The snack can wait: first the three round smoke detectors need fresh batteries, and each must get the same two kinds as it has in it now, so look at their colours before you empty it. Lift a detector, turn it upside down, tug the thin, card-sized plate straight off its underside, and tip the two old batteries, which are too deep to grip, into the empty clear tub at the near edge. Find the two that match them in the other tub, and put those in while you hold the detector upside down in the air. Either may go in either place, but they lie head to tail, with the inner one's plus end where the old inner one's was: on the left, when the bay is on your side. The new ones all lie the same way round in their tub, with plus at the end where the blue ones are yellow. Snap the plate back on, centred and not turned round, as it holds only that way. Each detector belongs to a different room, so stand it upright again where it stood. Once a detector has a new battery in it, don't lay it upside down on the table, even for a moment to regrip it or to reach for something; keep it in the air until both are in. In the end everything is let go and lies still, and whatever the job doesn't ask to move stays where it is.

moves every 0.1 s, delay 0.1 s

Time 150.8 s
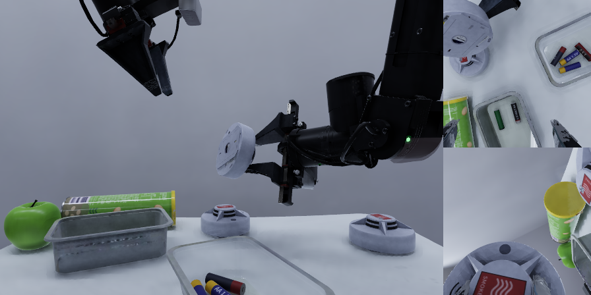C502 R509512374426514566486593465044 L478488348543590512498514401068

R517512526525514459490
R519511522521512457490
R519510519518510457490
R522509516516508455490
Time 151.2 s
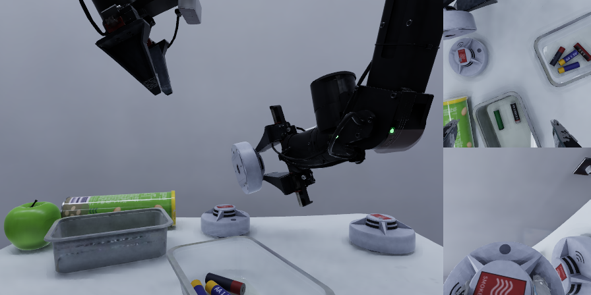C502 R515517383449527582532594489044 L478487348543590512498514401068

R524509514514507453490
R524507511511505453490
R524505509508504454490
R525503506505503452490
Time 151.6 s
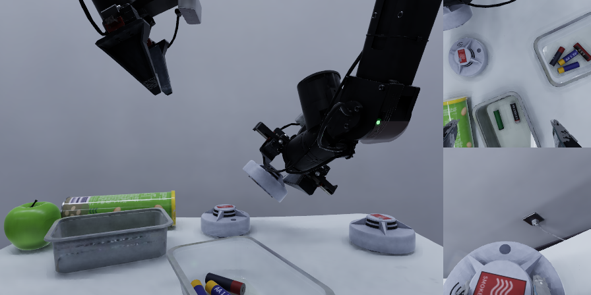C502 R523521386471536589574567497044 L478487347543590512498514401068

R526502504503503450490
R522507502502502458490
R518513501500501467490
R511528501500500481490
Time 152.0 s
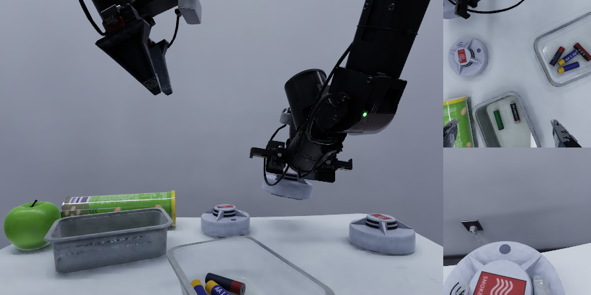C502 R532523388498543590599511496044 L478487347543590512498514401068

R505538501500500491490
R502533501501500497490
R502522502
R501510503503501500490
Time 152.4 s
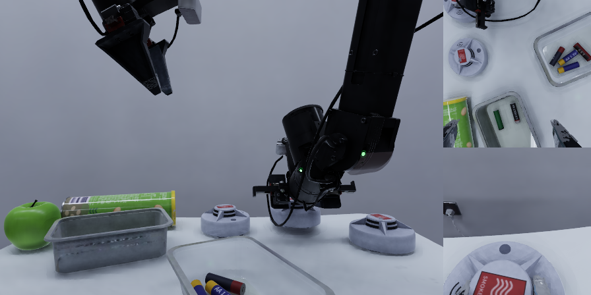C502 R534537387503545589600499498044 L478487347543590512498514401068

R501506503
R502502503
R502501502
R502501501500501499521
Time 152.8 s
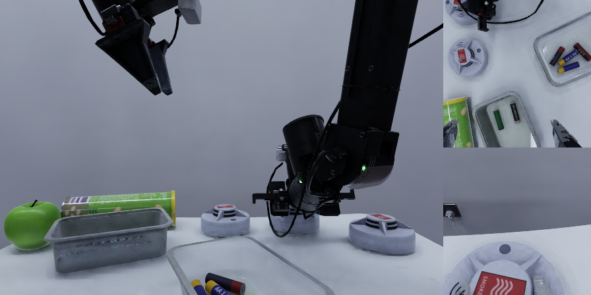C502 R534539387503543590600499498044 L478487347543590512498514401068

R502501501500501499521
R502501501500501500517
R502502500
R502502500
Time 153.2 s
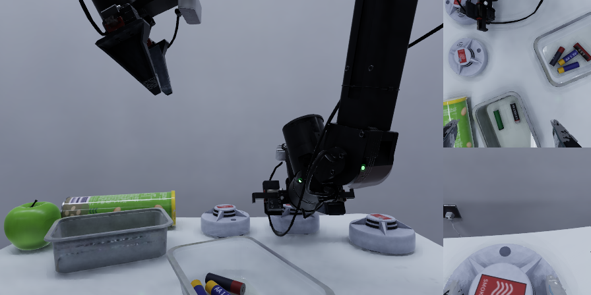C502 R534538388503543590600499497063 L478487347543590512498514401068

R502502500
R501502499
hold
hold
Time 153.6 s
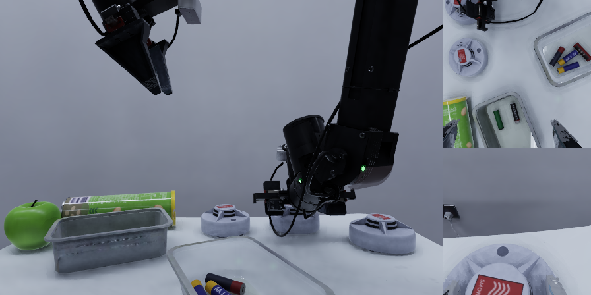C502 R534539388503543590600499497063 L478487347543590512498514401068

hold
R500497499
R500493499
R500483493
R499473488
R490472484500497500500
R483476481500494500500
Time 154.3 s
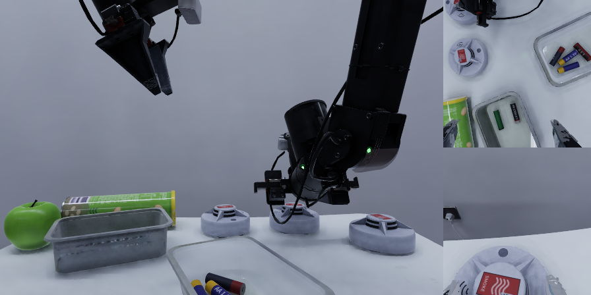C502 R534532385503543590600499497063 L478487347543590512498514401068

R468490487499487500500
R455500495499482500500
R444506496499477500500
R439509494499474499500
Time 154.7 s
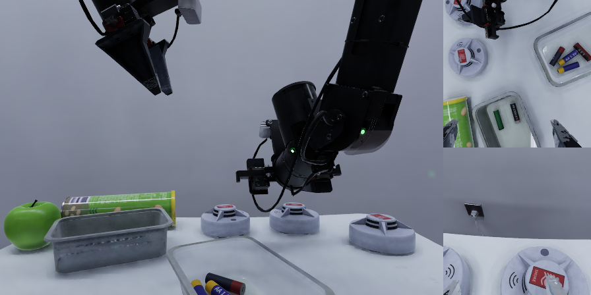C502 R521528381488542590599499513063 L478487347543590512498514401068

R449507493500478499500
R460504494500482500500
R479501497500490500500
R491499498500495500500
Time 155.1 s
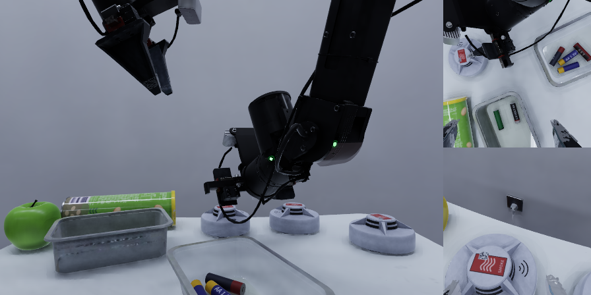C502 R505531380467543584593499537063 L478487347543590512498514401068

R496499499
R497500499
R497500499
R497500499
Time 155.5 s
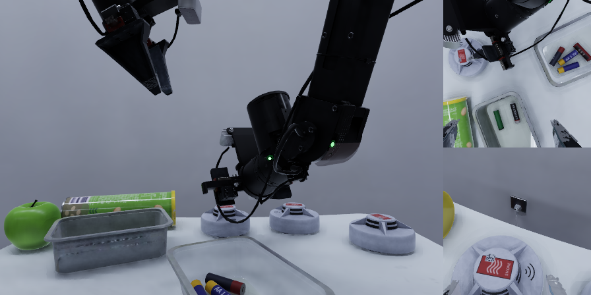C502 R504531380466543584592499538063 L478487347543590512498514401068

R498500499
R498500499
hold
hold
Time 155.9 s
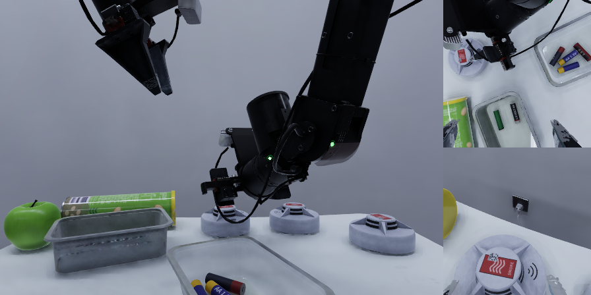C502 R503531380465543583592499539063 L478487347543590512498514401068

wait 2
R497502504
R495505508
R492511510
R493513510
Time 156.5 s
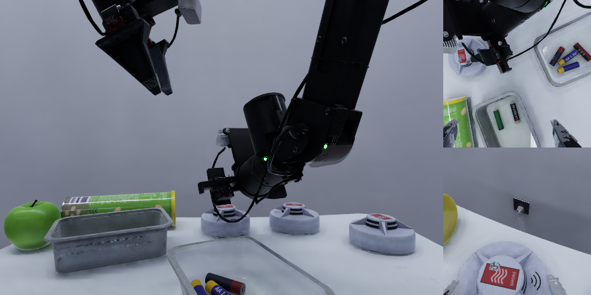C502 R502532382464543583592499540063 L478487347543590512498514401068

R494511508
R496507506
R498507504500500500493
R498508502500500500493
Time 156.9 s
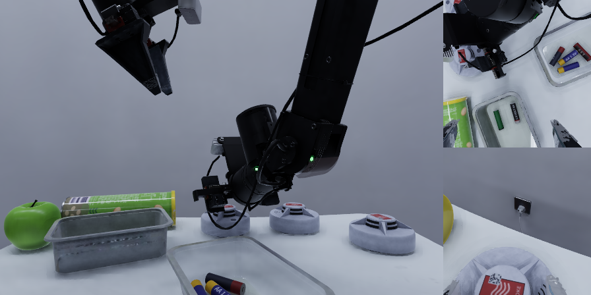C502 R499535385464543583592499540062 L478487347543590512498514401068

R498508502
R498506503
R499505502
R500506501
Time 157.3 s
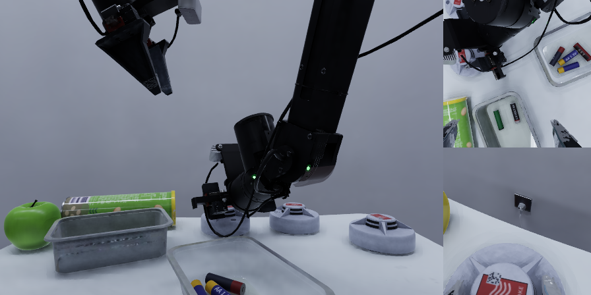C502 R499538385464544582592499540057 L478487347543590512498514401068

R500504501
hold
hold
hold
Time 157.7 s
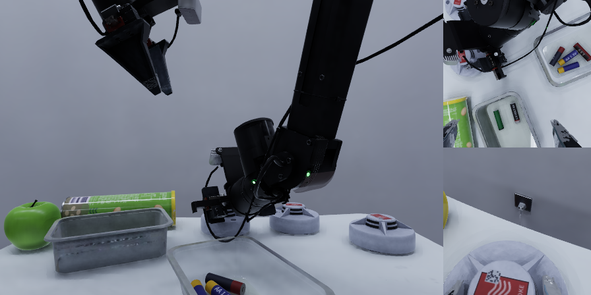C502 R499540386464544583592499540057 L478487347543590512498514401068

hold
hold
hold
hold
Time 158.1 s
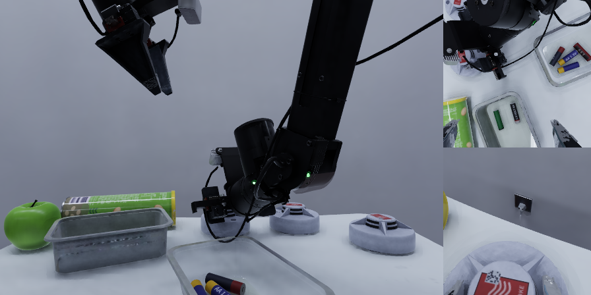C502 R499540386464543583592499540057 L478487347543590512498514401068

R500500500500500500460
R501500500500500500460
R501500500500500500460
R500500500500500500460
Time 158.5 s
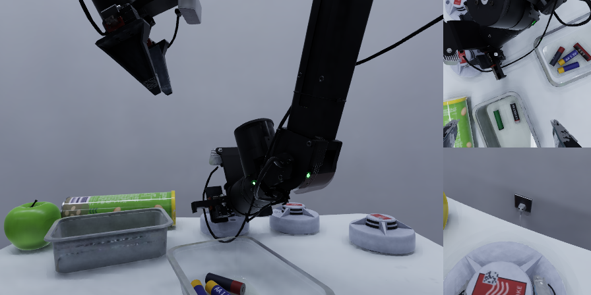C502 R499540386464543583592499540044 L478487347543590512498514401068

R501496500500500500460
R501491500
R501475500 L500499500495491499500
R500458501 L501499500491482497500
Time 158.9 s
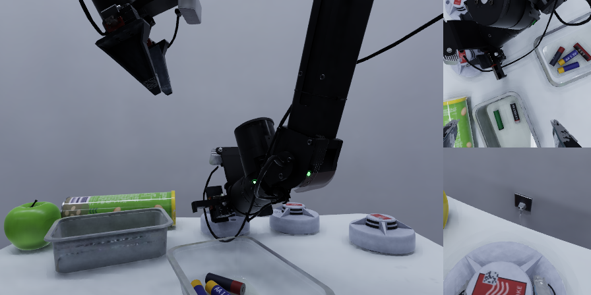C502 R499539385465544582592499540044 L478487347543590512499513401068

R498449502501500505490 L502498500485469495500
R498453501499501509490 L503498500480460494500
R497470497492502523490 L503498501479457494500
R496482496487503536490 L502499501479458495500
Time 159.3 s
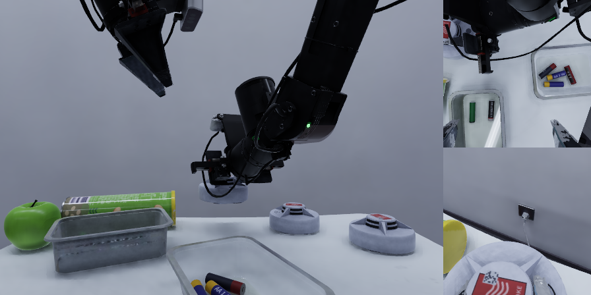C502 R498523385461542582591507540044 L479486346543589511537494407068

R495486494484503542490 L502500501478457495500
R495482495484503543490 L501500501478455495500
R495479493482502544490 L501500502478454495500
R494477490480501546490 L501500502478454495500
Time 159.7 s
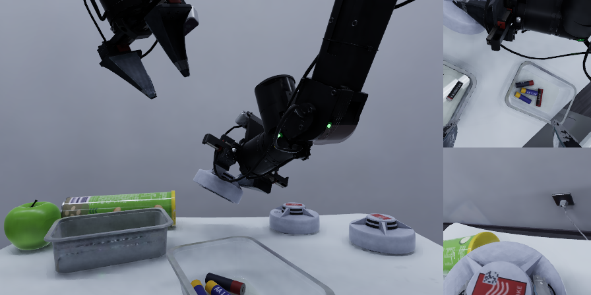C502 R498522383446537576578556528044 L481485346543589510577469444068

R495477488477499544490 L501500502478453495500
R496476487477497542490 L501500502478453495500
R499477484474495540490 L501500503479453495500
R500476481472494540490 L501500503479453496500
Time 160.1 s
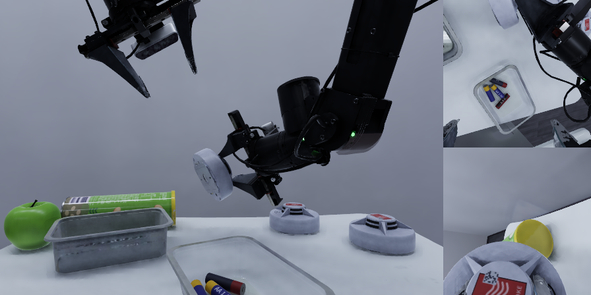C502 R497518378431527568543590508044 L482484346543589511590457496068

R502477478468492538490 L501500503479453496500
R503477476467490536490 L501500503479453495500
R504478474467488532490 L500500503479453495500
R505479473467487529490 L500500504479453495500
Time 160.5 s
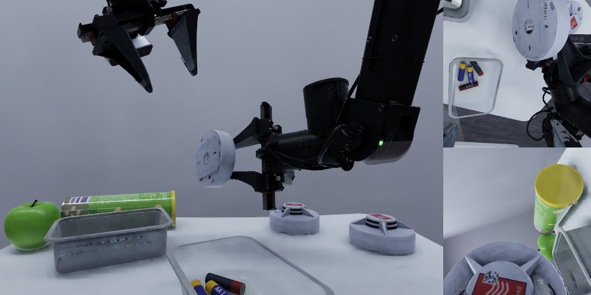C502 R498513370417515553498595470044 L483483346543590512572459556068

R508481469464485526490 L501501503479454495500
R510483466461484524490 L502502502479455495500
R511486465460483519490 L515504499485466497500
R511487465461482516490 L528506497490476499500
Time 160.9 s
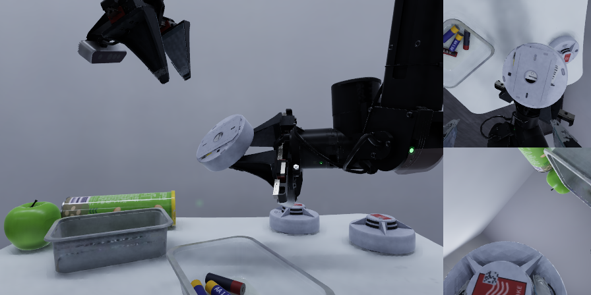C502 R502508358405503532477561425044 L485482347542590512521477595068

R511490469467485511490 L537510495495488500500
R510491474473487508490 L538513497499493501500
R506495486484493504490 L525514502500496501500
R502496494493497502490 L513514505501497501500
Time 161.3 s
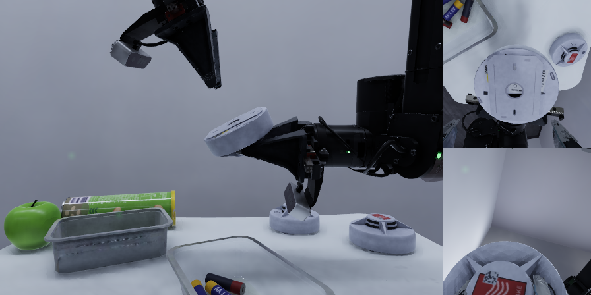C502 R505505347401498514486525404044 L499486343541591511508484598068

L503508507501497501500
L500505505
L498503504
L498503504
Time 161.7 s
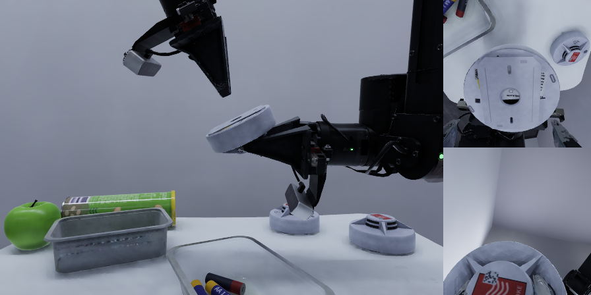C502 R506504346401498512488521403044 L501488344541590512506484599068

L498503504
L498503504
L499502503
L499501502
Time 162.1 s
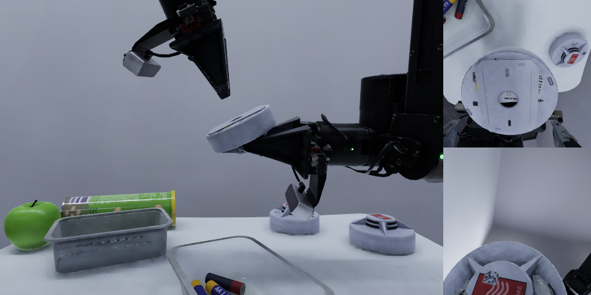C502 R506504346401498512488521403044 L501489344540591513505484599068

hold
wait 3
L502504500500500499500
L504508501500500498500
L506512501500500497500
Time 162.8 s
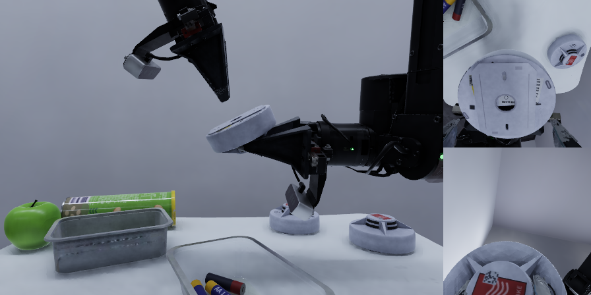C502 R506504346401498512488521403044 L501490345540591513505483598068

L507511501500500496500
L507508500500500496500
L506504500500500496500
L505503500
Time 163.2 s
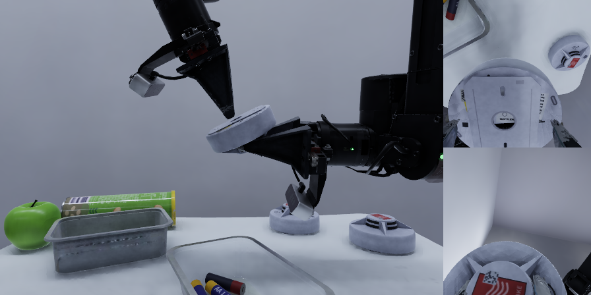C502 R506504346401498512488521403044 L503494346542590514504483598068

L505504499
L505505499
L504504498
L504504498
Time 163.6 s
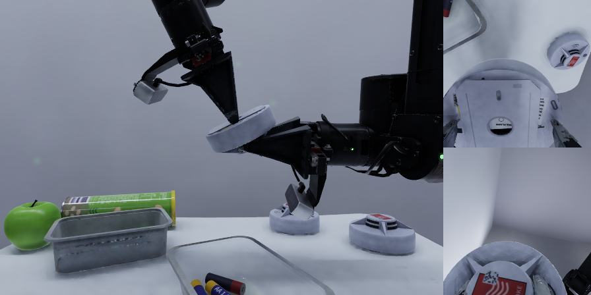C502 R506504346401498512488521403044 L504496346544589515503482598068

L504504498
L503503498
L503503498
L503503498
L503502498
L503503498
L502503498
L502502498
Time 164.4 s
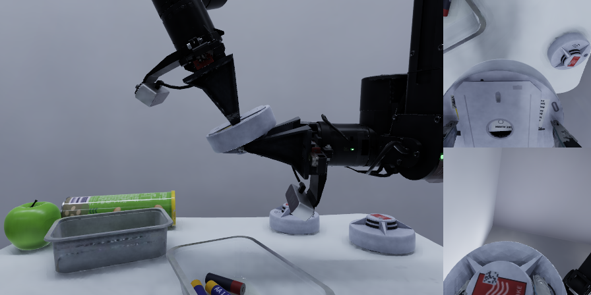C502 R506505346401498512488521403044 L504497347544589515503482598068

L502502498
L502502498
L502502498
L502501498
L501501498
L501501498
L501501498
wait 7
L501501499
L502501499
L502501499
L502502499
L502501499
L502501499
L502501499
L502501499
L502501499500500499460
L502501498500500500460
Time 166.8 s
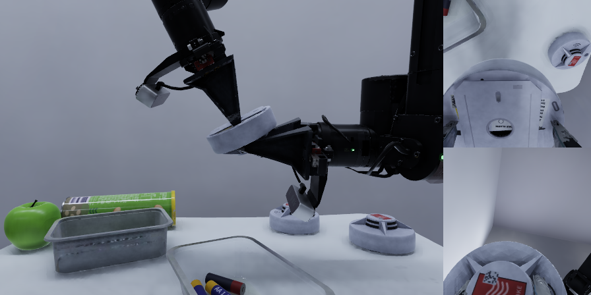C502 R506505346401498513487520403044 L505497346544588514503483598061

R499500498 L501501501501500500460
L501501499500500500460
R500500498 L501501499500500500460
R500500498 L501501499500501500460
